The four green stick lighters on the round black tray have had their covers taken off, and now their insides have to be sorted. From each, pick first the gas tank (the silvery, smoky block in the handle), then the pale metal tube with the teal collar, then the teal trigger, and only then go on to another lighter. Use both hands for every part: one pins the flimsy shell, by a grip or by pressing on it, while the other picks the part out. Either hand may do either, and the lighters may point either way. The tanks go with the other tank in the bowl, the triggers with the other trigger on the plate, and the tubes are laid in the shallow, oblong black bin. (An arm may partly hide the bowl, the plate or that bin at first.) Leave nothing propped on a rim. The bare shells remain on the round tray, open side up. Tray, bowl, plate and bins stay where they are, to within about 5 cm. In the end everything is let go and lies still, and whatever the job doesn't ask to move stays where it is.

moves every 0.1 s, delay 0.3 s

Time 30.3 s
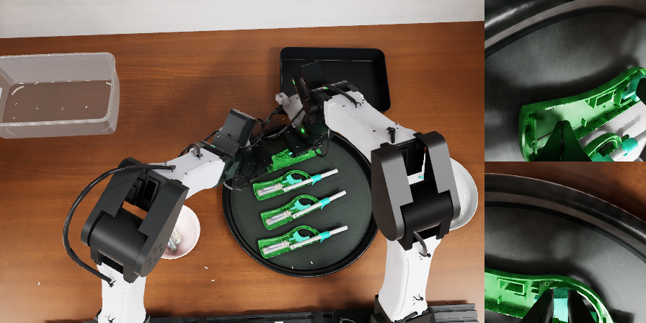C568 R529720344481598507587513548011 L515723333556580521573440532000

R522465490508495500490 L498504497
R540458483510489499490 L498504497
R561458478511482496490 L497504498
R570463476512476494490 L497504498
R573472472510470493490 L501494501502500500500
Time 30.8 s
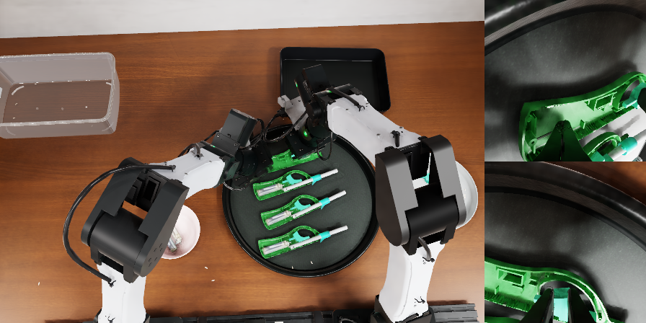C568 R535718340483598508585511551011 L515723333557580521573439532000

R573478470509466492490 L504484503504501499500
R572480470508465491490 L504475504506501498500
R571481470508464491490 L502467505508500497500
R571482471507465491490 L502461505509500496500
R571484470506467491490 L502457504509500495500
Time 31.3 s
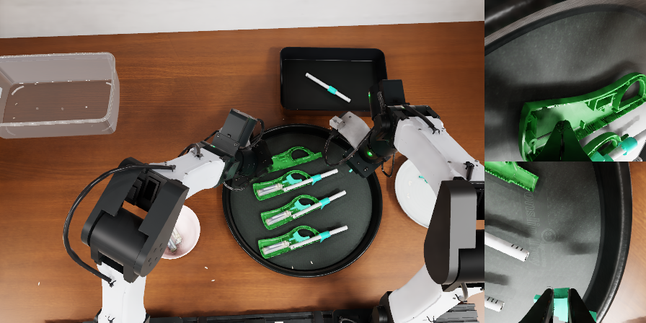C568 R568713329491599510569499572011 L515723333557580521573439531000

R567490471503470493490 L504455506509501494500
R563496472501473494490 L507454508510501493500
R544505480498478499490 L509455509510502492500
R526515487495481503490 L509458509509502492500
R511513498496487504490 L510459509509502492500
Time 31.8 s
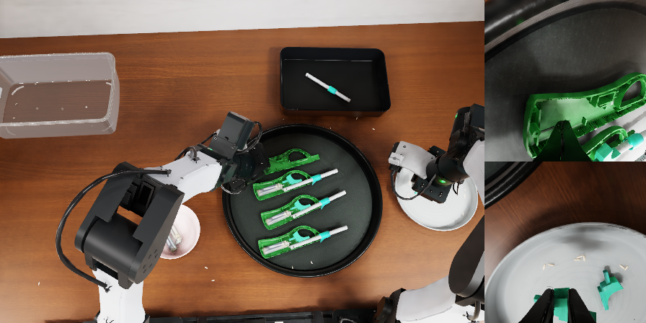C568 R601713317498600510545492589011 L512721332554581523574442532000

R505504506500491503490 L511459509509502492500
R503493510503496501490 L511459509509502492500
R503488510504498500490 L511459510509502492500
R503487509505499500490 L510463509508502493500
R502487508505500500490 L509472507506502494500
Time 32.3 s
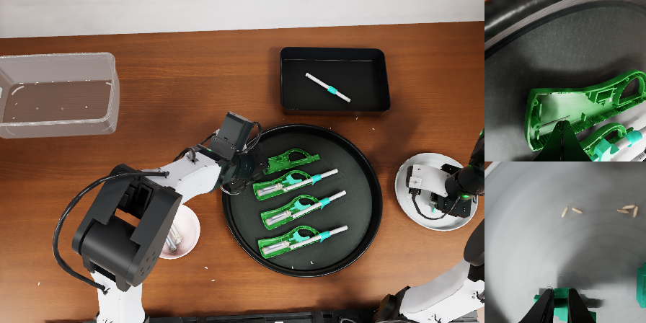C568 R607722311493600498530504595011 L512720331554581523574441532000

R502487508504500500490 L507483505504502496500
R502487508504500500490 L505490504502501497500
R502488508504500500490 L503493504
R500490506504501500490 L503494504
R499492504504501501490 L502494504
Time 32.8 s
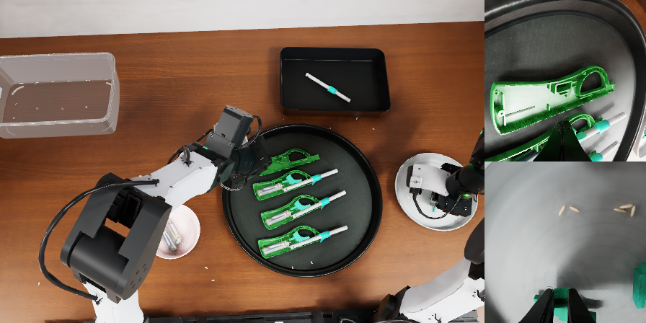C568 R607721312493600498529504596011 L514713333559576527571436528000

R499493503503501501490 L501496503
R499495503 L500498502
R499497502
R500498502
R500499501
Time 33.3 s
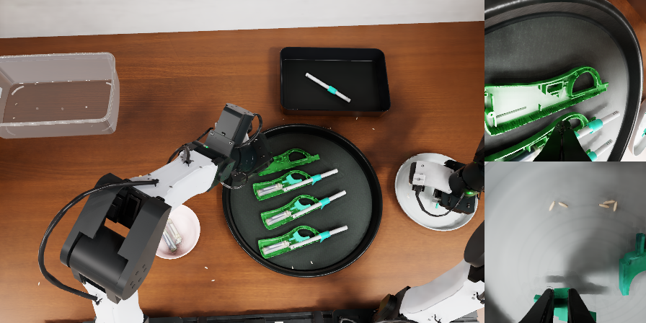C568 R607719313493600501530501595011 L515711334560575528571434527000

hold
hold
hold
R500500500500500499540 L500500500501500501522
R500499500500500499540 L500499500501500501522
R500491500503500498527 L499499496507509504515
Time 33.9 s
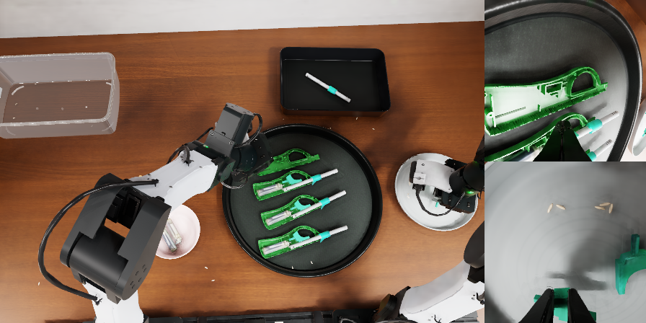C568 R607719313492600501530501595011 L515711334560575528571434527000

R500483499505500496500 L498499493514517508500
R480478502508494499500 L497501489521526512500
R459480503509489504500 L495504484525532515500
R433491505506482513500 L494510480527536518500
R416499508504477520500 L493514477527537520500
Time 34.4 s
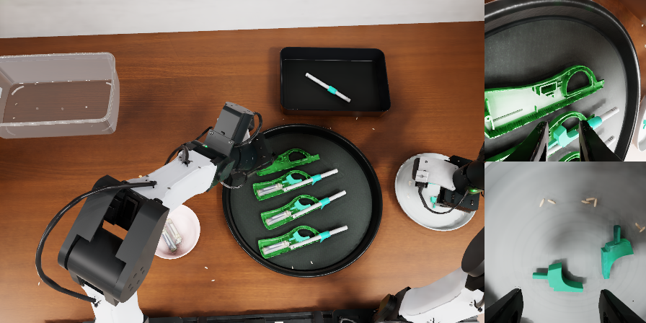C568 R608712315497600509529492595051 L515708334561574529575435510022

R409505509502475526500 L493515478527538520500
R407506509500475529500 L493515478528538520500
R406506509498475530500 L492516477527539521500
R406507511496475531500 L492517476527539521500
R407504515496476530500 L492517477527539521500
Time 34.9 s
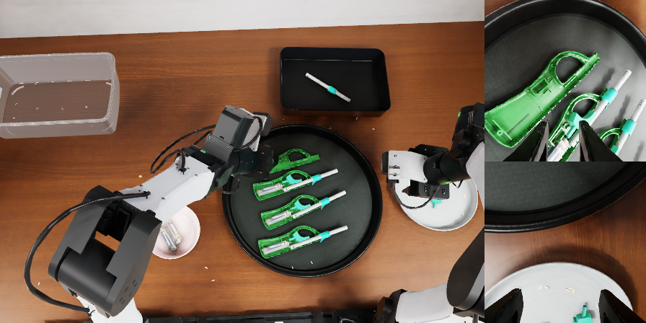C568 R580707321474595515504486599051 L515706331561574530577456454022

R408503516496477530500 L491517476527539520500
R414506512494479526500 L490522474521535519500
R422509508493481523500 L489526473516530517500
R447516500492487516500 L490529476508520514500
R469522494490492510500 L491530480501512511500
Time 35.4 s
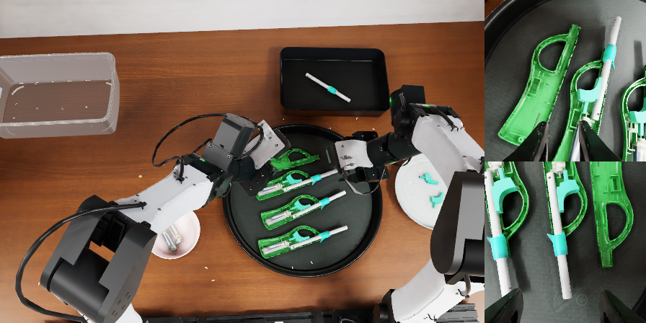C568 R541708329439579494474487596051 L514707325559576528547497412022

R486519493492496505500 L492525484498506508500
R491514495495497503500 L492524486496503506500
R493509495497498502500 L493524486495502506500
R493508495497498502500 L493524485494501505500
R494509495497498502500 L493524486494501505500
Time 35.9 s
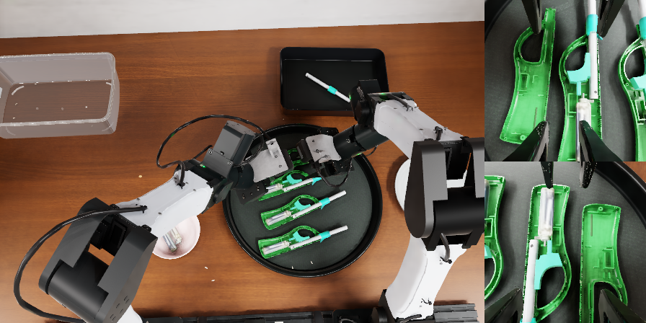C568 R532712329433573485468490594051 L514709323557577527535507407022

R494509495497498502500 L493524485494501505500
R495508496497498501500 L494521488495501505500
R497505497 L495516491496500504500
R498502499 L497508496
L499503499
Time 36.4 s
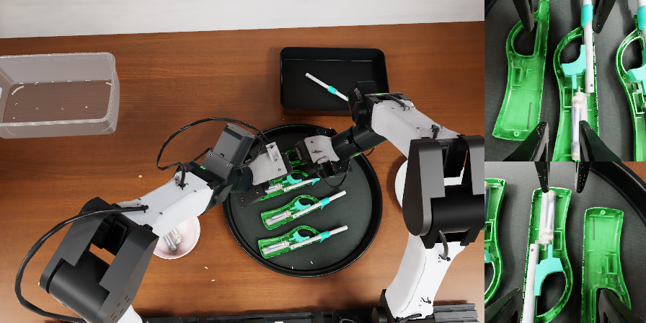C568 R530714328432571482467491594051 L513713321555580524534505406022

hold
hold
hold
hold
hold
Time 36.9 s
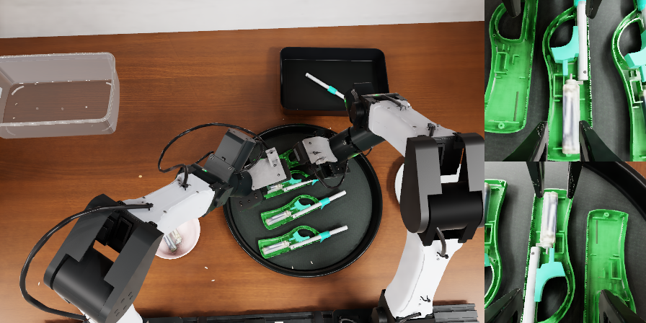C568 R530714328432571482466491594051 L512715320554581523534504406022

R501507497498500500500 L499506498498500501500
R501512495496500500500 L498510498
R501513494496500500500 L498511498498501501500
R501511495496500500500 L499509498498501501500
R501509495497500500500 L499507499498500501500
R501510495497500500500 L499506500
R501509495497500500500 L500506500499500500500
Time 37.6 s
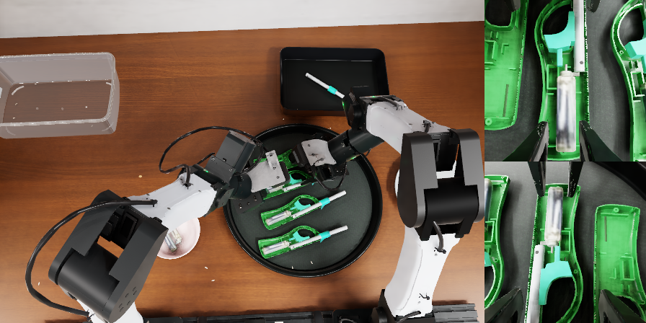C568 R530718327432570479466496594051 L511718319552583520533502406022

R501508496 L500504500
R501507497497500500500 L500504500499500500500
R501507498 L500503501
R501505499 L500503501
R500502500 L500502501
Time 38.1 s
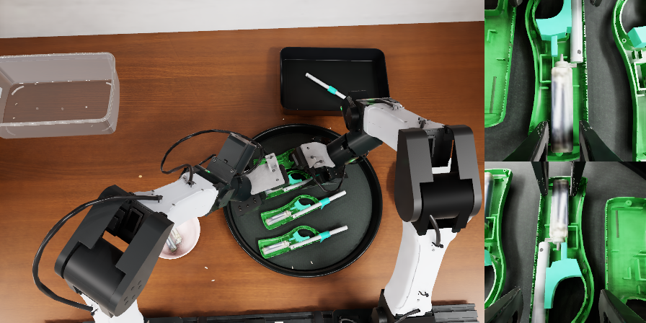C568 R530721325432570476465499594051 L511721318551584518533500406022

hold
hold
hold
hold
hold
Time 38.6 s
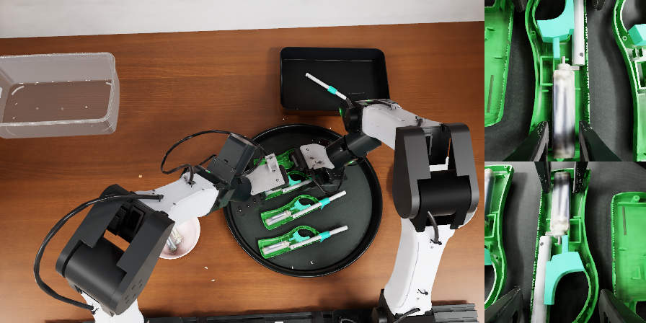C568 R530722325432569474465501594051 L511722318551584518533500406022

hold
hold
R501500500500500500487 L500500500500500500486
R501500500500500500487 L500500500500500500486
R501500500500500500494 L500499500500500500494
L500499500500500500495
